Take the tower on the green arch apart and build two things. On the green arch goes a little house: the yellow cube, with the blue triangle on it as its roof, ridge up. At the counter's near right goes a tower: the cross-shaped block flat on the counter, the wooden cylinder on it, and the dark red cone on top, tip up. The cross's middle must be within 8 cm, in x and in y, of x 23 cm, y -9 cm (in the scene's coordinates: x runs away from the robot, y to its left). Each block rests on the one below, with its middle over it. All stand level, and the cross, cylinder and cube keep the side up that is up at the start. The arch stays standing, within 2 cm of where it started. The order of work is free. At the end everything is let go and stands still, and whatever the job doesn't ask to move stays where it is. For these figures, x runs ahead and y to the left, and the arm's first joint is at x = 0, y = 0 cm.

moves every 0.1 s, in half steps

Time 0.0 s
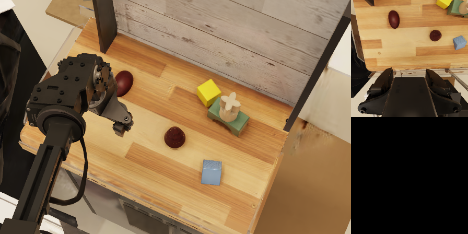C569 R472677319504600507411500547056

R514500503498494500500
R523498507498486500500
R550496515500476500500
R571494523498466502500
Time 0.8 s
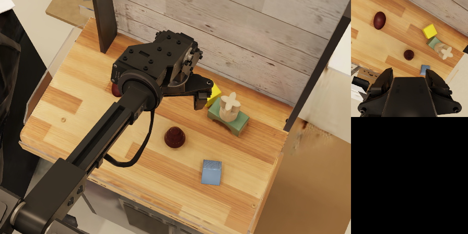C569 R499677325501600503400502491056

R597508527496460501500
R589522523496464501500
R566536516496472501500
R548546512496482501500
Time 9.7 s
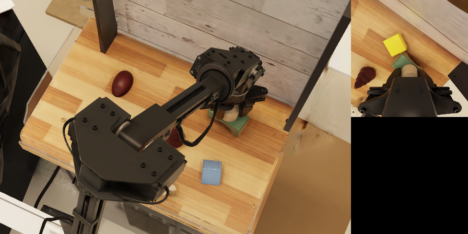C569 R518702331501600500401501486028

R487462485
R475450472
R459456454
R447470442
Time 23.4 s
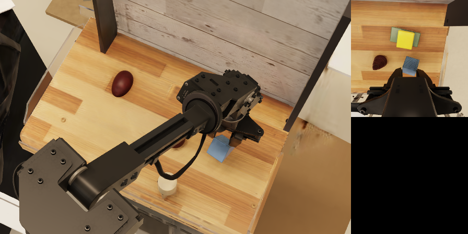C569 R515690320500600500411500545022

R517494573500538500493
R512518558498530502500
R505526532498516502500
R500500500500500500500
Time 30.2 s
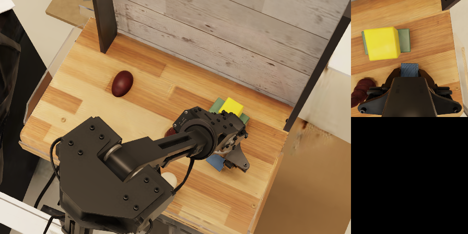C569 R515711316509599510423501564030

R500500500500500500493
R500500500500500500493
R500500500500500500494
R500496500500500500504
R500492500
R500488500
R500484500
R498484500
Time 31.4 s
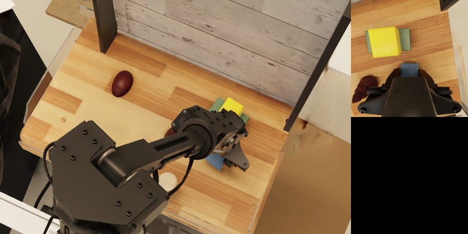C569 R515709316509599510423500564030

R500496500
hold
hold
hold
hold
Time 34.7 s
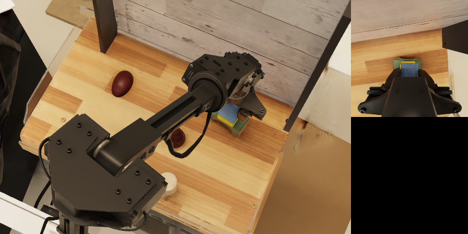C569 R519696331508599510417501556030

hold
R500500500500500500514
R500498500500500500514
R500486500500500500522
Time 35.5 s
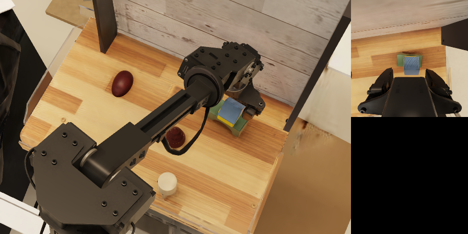C569 R517688330506599509416500554056

R443450482493478505500
R429490477491474504500
R423528469489472506500
R431550471487476505500
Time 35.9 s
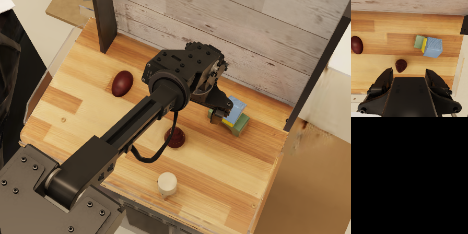C569 R504687326501600503408500539056

R442558475489480504500
R466548485494488501500
R486538491496496501500
R495520495
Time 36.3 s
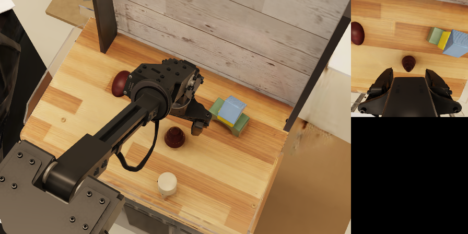C569 R497695324501600501405500531056

R497508493
R499502496
hold
R499502496
R499502496
hold
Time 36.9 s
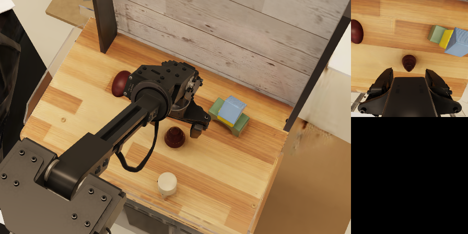C569 R497696324500600500405500531056

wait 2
R500510500
R500520500
R498536498500500500493
R498546498498500500493
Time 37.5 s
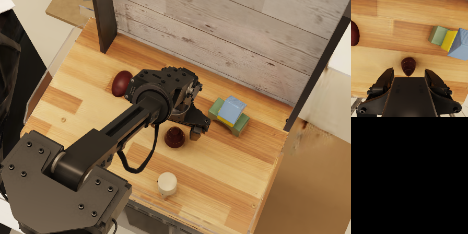C569 R497701324501600501405501531051

R498540498498500502488
R498530500498498502491
R498516500500500500466
R498506500500500500470
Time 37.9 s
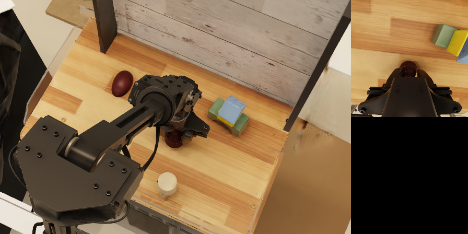C569 R497706323501600500405501531025

R498502500500500500484
R498502502500500500489
R498502500500498500489
R498502502500498500489
R498494502
R498488500
R498482500
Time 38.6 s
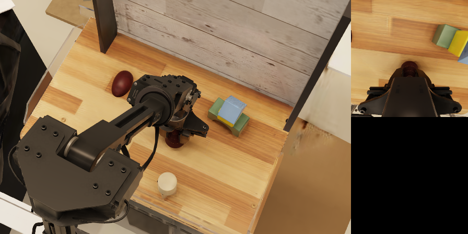C569 R497706324501600500405501531023

R500480498
R502484502
R502490500
R502494500
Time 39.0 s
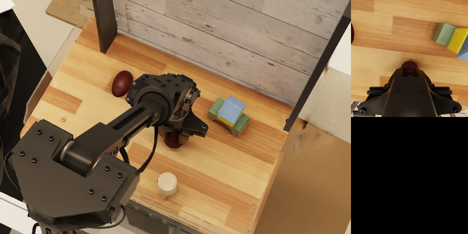C569 R496705323500600499405500530023

R502494500
R502494500
R502494500
R502496500
hold
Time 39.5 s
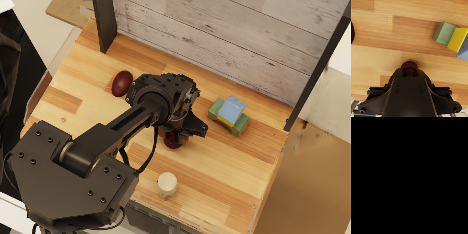C569 R496704323500600499405500530023

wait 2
R500488500
R500476500
R501456488
R500444473502498500490
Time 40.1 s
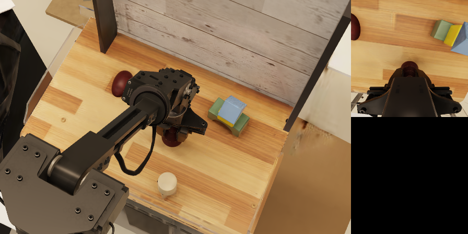C569 R496698322500600499404500528023

R495438454502496500490
R493442435500496500490
R493462427500496500490
R495478429502496498490
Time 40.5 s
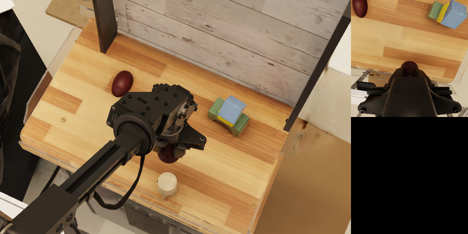C569 R495687310500600500403500523023

R494504441
R495522456500500500490
R497528475
R500528492
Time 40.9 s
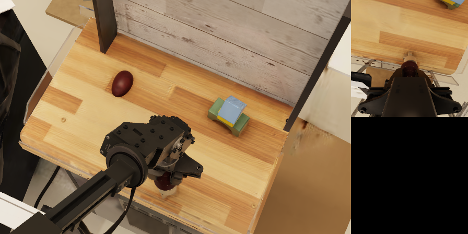C569 R494690303500600499402501522023

R500518498
R498508498
R498506498
R500506498
R498506498
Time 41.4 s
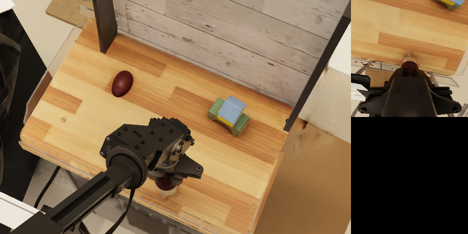C569 R494691303501600500402501522023

R498506500
hold
hold
hold
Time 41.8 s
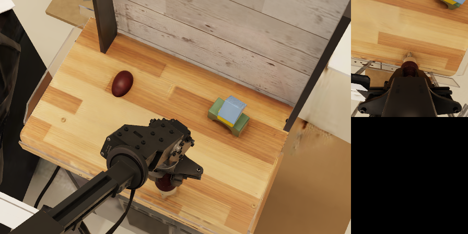C569 R494691302501600500402501522023

hold
hold
R500500500500500502514
R500500500500500500514
R500490500500500500510
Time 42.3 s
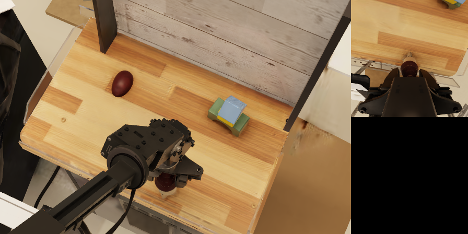C569 R494692302501600499402501522035

R502482500
R502466500500500500521
R502452500500500500521
R503444505502500498511
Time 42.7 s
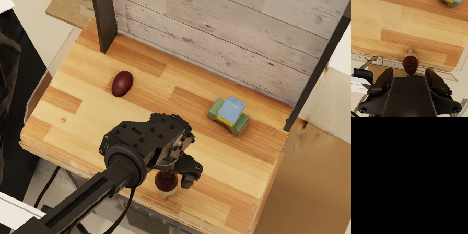C569 R493686302499600497402499522055

R503444503
R503456503
R503466503
R502480500
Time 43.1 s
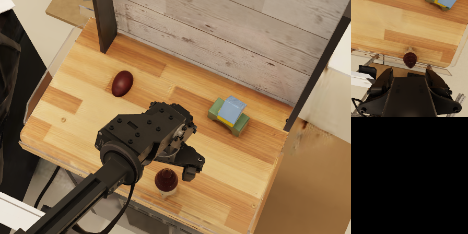C569 R493679302499600498403499522056

R502490500
R500494500
R500494500
R500494500
R500494500
R500496500
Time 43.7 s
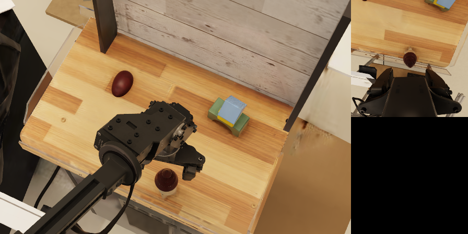C569 R494679302499600498403500522056

hold
hold
hold
hold
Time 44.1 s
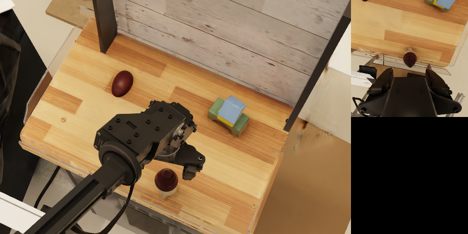C569 R494679302499600499403500522056

hold
hold
hold
hold
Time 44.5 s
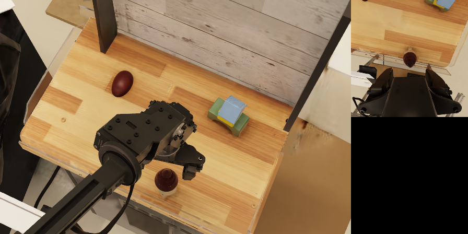C569 R494678302499600499403500522056

hold
hold
hold
hold
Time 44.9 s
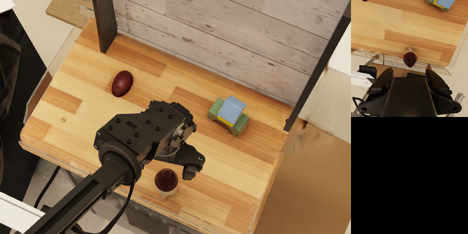C569 R494678302499600499403500522056

done
